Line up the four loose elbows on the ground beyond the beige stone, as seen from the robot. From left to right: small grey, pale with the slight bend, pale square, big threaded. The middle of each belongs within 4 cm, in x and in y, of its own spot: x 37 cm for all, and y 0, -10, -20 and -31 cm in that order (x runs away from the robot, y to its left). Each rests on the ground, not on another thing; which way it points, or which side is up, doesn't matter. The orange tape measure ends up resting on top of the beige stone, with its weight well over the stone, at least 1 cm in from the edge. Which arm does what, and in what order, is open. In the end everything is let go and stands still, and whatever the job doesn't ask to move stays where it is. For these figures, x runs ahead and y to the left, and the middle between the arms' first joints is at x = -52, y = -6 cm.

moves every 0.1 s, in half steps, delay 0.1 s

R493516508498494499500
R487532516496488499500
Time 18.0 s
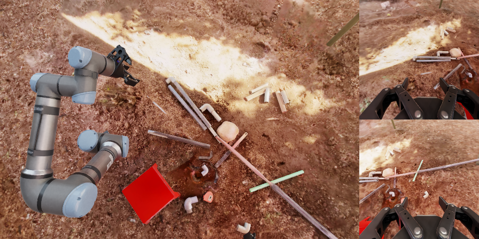C572 R573717198539587529558501418088 L444719377540587528559500419087

R472570534492468499500
R459604550486452497500
R445634562480428496500
R437656572474410496500
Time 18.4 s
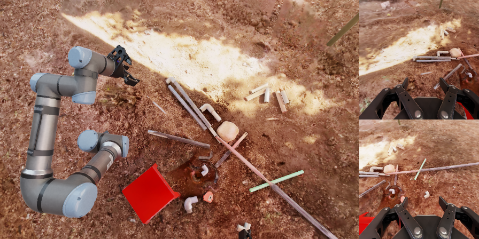C572 R570724202536588530566498425088 L444719377540587528559500419087

R434662575472398495500
R432664574469390496500
R435660571467386496500
R437656567467384496500
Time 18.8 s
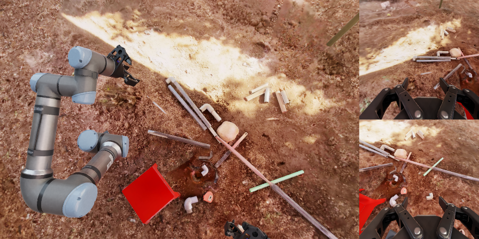C572 R563743211525591532590490458088 L444719377540587528559500419087

R440652565467384496500
R441650563467384496500
R442650561467384496500
R444650560468384494500
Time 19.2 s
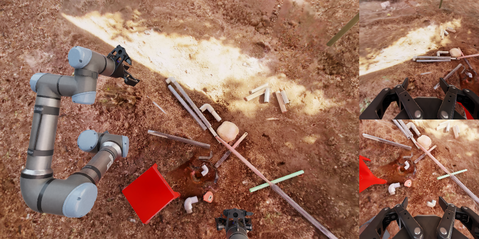C572 R556762219512595528599485506088 L444719377540587528559500419087

R444654560468382494500
R445658558468382494500
R442668559465382495500
R442678559465382495500
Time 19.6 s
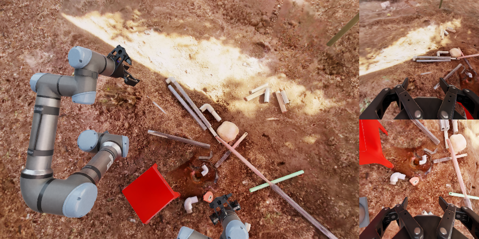C572 R549780226503598518583487554088 L444719377540587528559500419087

R448682555469394496500
R453682548472404495500
R464654535477426497500
R476628523484444498500
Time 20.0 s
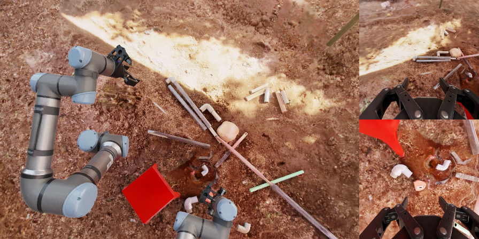C572 R543801233500600506551495586088 L444719377540587528559500419087

R484586513490464498500
R491552505494478500500
R495528502496488499500
R497514501
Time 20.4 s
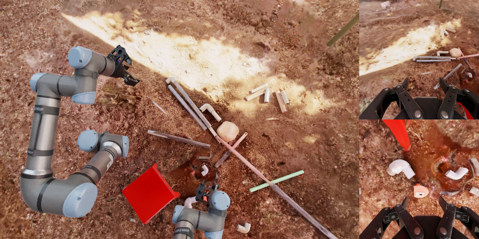C572 R540813235500600500534500594088 L444719377540587528559500419087

R500508500
R500504500
hold
hold
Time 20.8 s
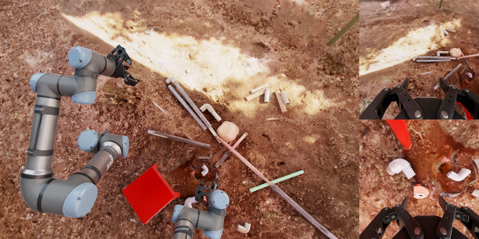C572 R540814235500600500533500595088 L444719377540587528559500419087

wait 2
R501514498499504502500
R501528496497506503500
R502554494497506503500
R503574493497508503500
R502578494497506501500
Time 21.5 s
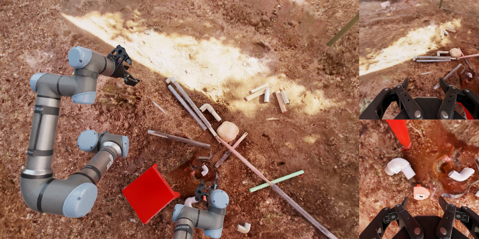C572 R540818235500600499534501594088 L444719377540587528559500419087

R502576494
R501564496
R501552496
R501536498
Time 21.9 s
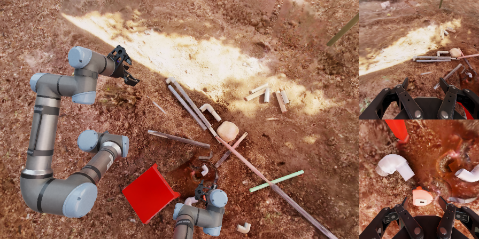C572 R541826235499600498535502594088 L444719377540587528559500419087

R501520498
R501510498500500500460
R500502500500500500460
R502498501499500502460
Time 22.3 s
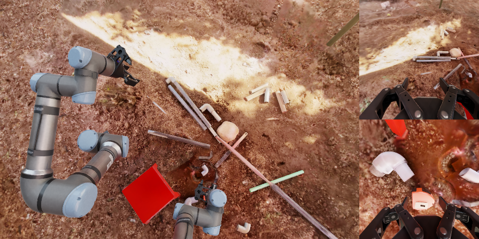C572 R541830234499600498536502593088 L444719377540587528559500419087

hold
R502496501499500502460
R502494501500500500460
R501474503500500500460
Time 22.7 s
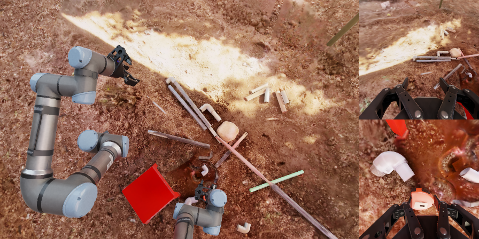C572 R541830234499600497535503593063 L444719377540587528559500419087

R501456503500500500460
R501430503
R500412504
R501426503
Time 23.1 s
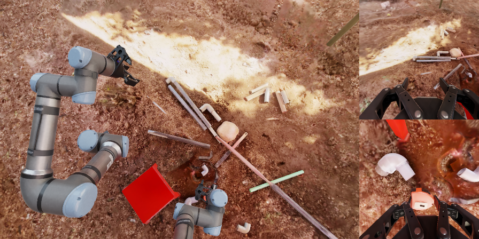C572 R541826234499600497535503593063 L444719377540587528559500419087

R501444503
R501466503
R501482503
R501490503
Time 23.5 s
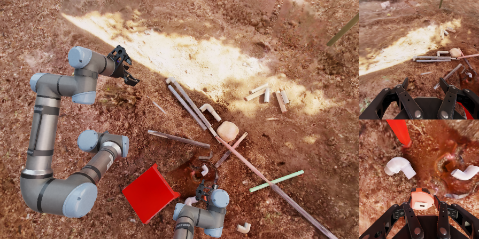C572 R541819234499600497535504593063 L444719377540587528559500419087

R501494503
R501496503
hold
hold
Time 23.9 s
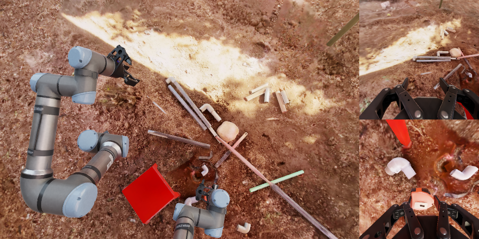C572 R541818234499600497535503594063 L444719377540587528559500419087

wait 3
R499484502
R500468504
R508432524
R515404543502502501490
R533390586504508501490
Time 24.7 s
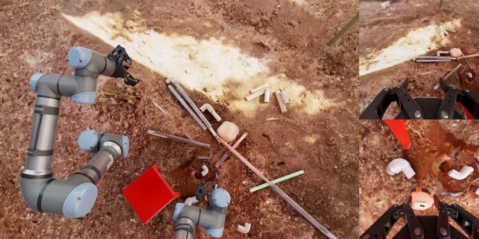C572 R541814236499600497535503593063 L444719377540587528559500419087

R548386624506514502490
R560402659509524506490
R569420684510530506490
R576442700512536507490
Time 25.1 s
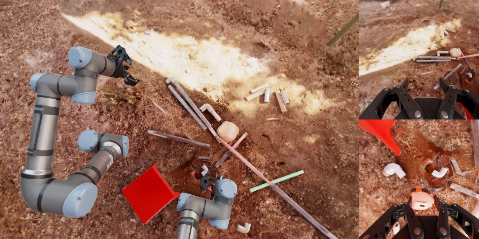C572 R546801249498600500540501592063 L444719377540587528559500419087

R579460709514540508490
R581476715515544510490
R582488717515546510490
R582498717515548510490
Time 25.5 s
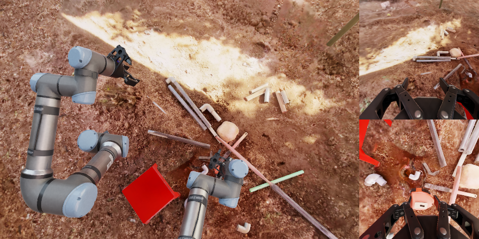C572 R555795274495600506554497584063 L444719377540587528559500419087

R582504717515548510490
R582512717515546510490
R582518717515546510490
R579532714515542510490
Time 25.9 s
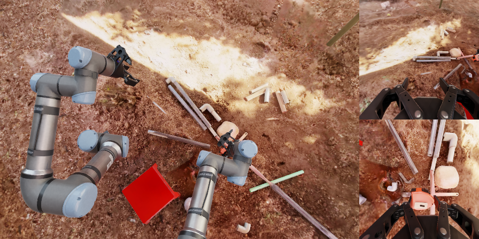C572 R564794297493599513568495573063 L444719377540587528559500419087

R577544709514538508490
R563562673510530506490
R547574641509524506490
R531578596505516504490
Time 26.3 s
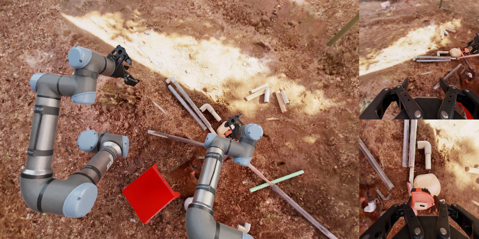C572 R574799325492597521581494559063 L444719377540587528559500419087

R517576560503510503490
R508564533502506501490
R502552518
R501536509
